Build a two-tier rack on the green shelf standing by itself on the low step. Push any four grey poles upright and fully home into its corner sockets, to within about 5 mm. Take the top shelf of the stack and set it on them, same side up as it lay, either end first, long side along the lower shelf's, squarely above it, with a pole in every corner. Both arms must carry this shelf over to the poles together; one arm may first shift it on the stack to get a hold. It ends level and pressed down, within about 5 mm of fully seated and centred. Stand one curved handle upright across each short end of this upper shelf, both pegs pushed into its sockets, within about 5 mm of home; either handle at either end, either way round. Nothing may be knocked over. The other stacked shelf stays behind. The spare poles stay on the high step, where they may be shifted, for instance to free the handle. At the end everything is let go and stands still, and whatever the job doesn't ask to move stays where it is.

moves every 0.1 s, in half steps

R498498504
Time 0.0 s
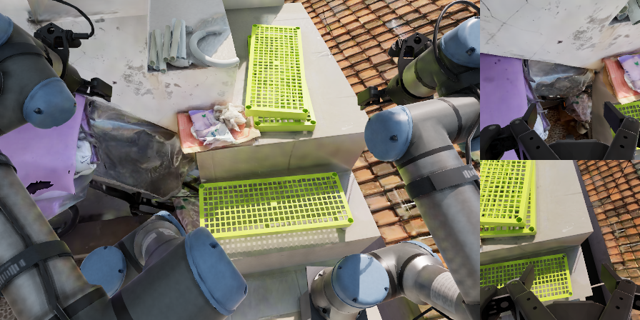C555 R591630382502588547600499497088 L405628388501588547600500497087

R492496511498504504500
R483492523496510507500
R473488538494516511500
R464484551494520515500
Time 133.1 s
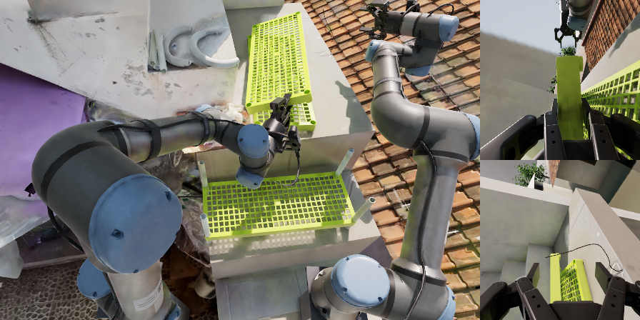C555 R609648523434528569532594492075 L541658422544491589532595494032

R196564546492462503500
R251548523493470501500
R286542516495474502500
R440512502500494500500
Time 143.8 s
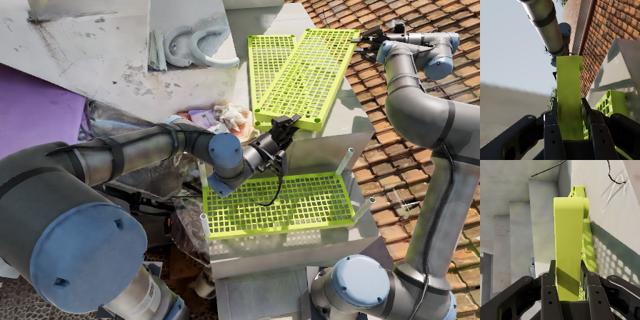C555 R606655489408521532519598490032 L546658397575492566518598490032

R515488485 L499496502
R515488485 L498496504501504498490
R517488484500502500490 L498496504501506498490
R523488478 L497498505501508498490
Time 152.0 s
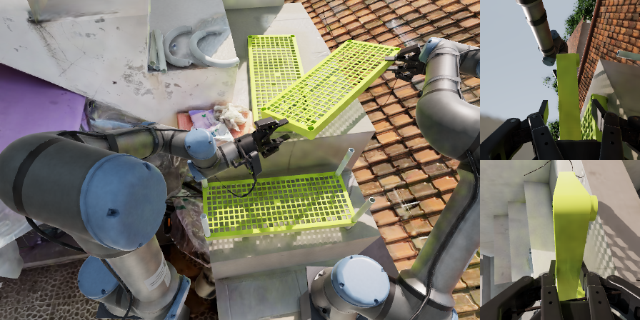C555 R631658466409524534520597486032 L539667397590488541520597485060

L493500496
L495500497
L495498497
L496500495
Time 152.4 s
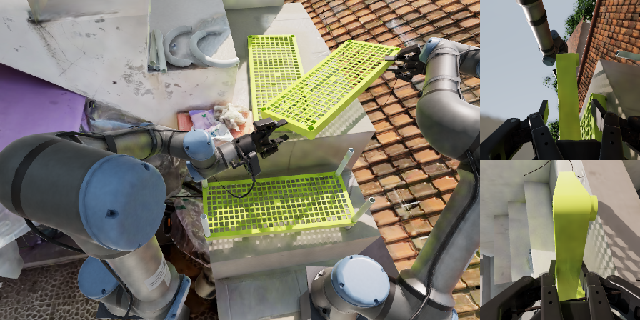C555 R631658466409524534520597486032 L539667397590488541520597485060

L494500495
L496500495
L495500497
L495500497
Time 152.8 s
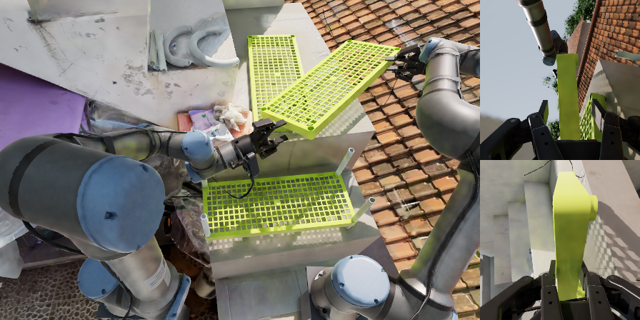C555 R631658466409524534520597486032 L538667397590488541520597485060

L495500497
L496498495
L499498497
hold
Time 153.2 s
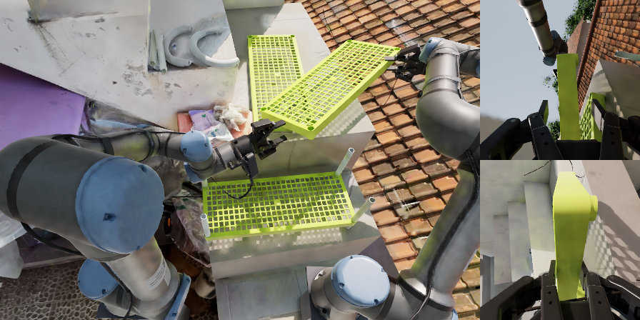C555 R631658466409524534520597486032 L537667396590488541520597485060

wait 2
L504498497
L515494492499496497500
L532488483497492496500
L547482471496488495500
L556480457493488496500
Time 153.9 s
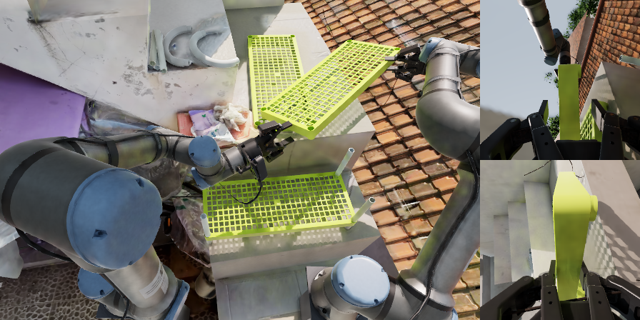C555 R631658466409524534520597486032 L543665392588487546522596484060

L560478446493486496500
L560480434490484497500
L553482426490482497500
L545484420489482499500
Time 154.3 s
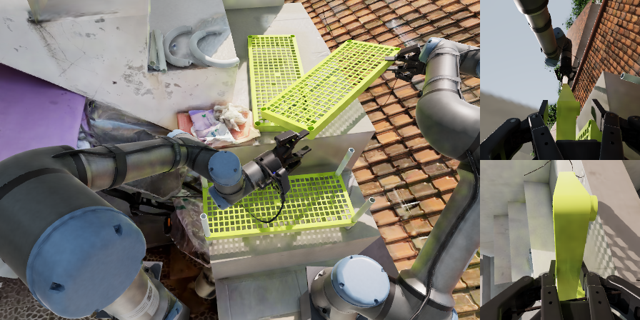C555 R631658466409524534520597486032 L553662381582489556526595481060

L535486417491482500500
L526488416492482503500
L516492422494484503500
L509492432495488504500
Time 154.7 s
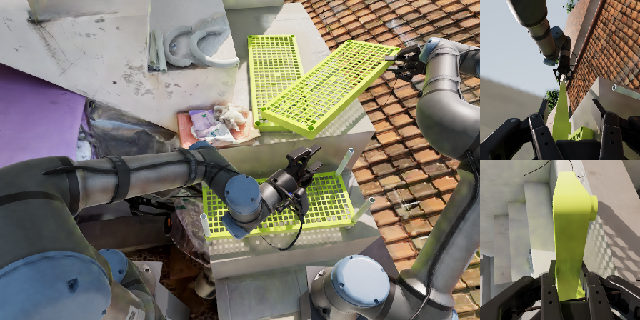C555 R631658466409524534520597486032 L558660366576493565527594479060

L503494447496490503500
L500496466499494502500
L499498484
L500498496
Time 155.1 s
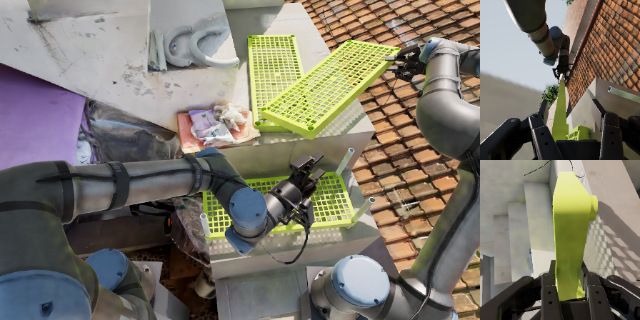C555 R631658466409524534520597486032 L558659360574494567527594479060

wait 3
L503498506500498500500
L511498526497492501500
L523496551494484503500
L532498573492474507500
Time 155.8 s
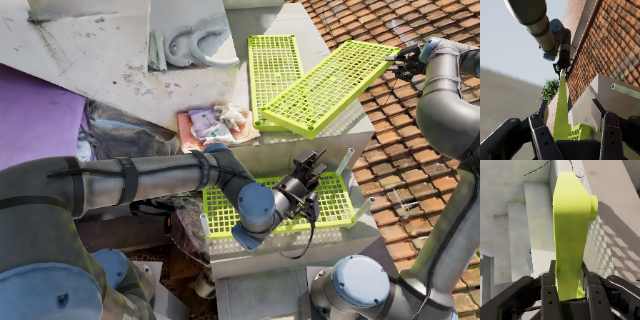C555 R631658466409524534520597486032 L560659366569496572527594479060

L538498588491468509500
L540500596492462511500
L540502596491458513500
L537504589493456514500
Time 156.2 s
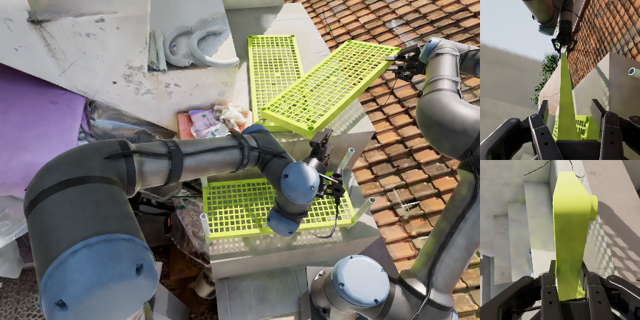C555 R631658466409524534520597486032 L567658383550505587525595480060

L530504577493456514500
L523504564494458515500
L517504550497460514500
L511504535499462515500
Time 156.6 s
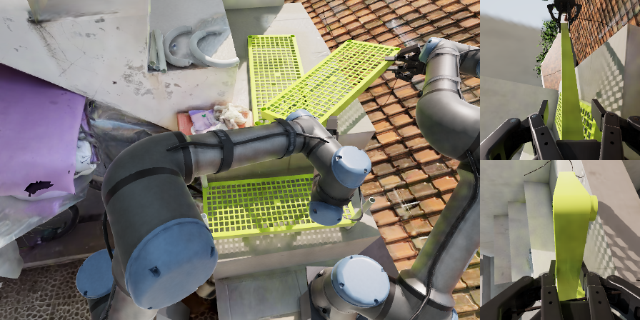C555 R631658466409524534520597486032 L571658394524511596521596484060

L507504522501468512500
L505502512500476509500
L501504507499486506500
L501502503498494504500
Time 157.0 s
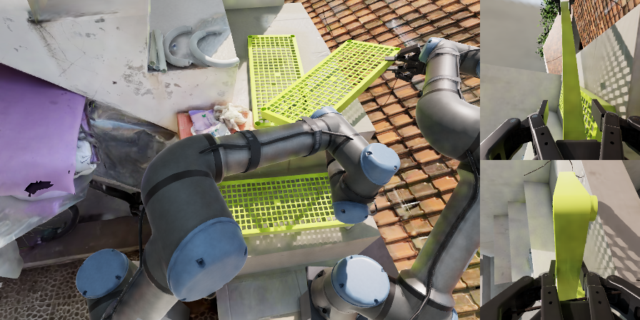C555 R631658466409524534520597486032 L572658397510512599518597486060

hold
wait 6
L503504508
L502506517
L502506522503500499500
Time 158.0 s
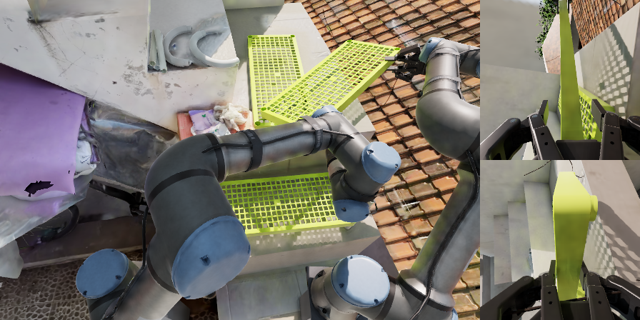C555 R631658466409524534520597486032 L572659398510513599518597486060

L502504522
L502506517
L502506517
L501504516
